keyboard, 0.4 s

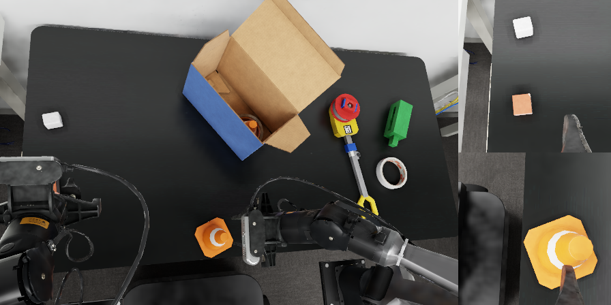R 203 709 18, -49 87 -4, -8 0 100, 45. L -131 581 80, -4 82 56, 100 0 7, 38. Camera 850, 24 94 25, 97 -25 0

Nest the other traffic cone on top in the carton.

R> a1 r1 w1
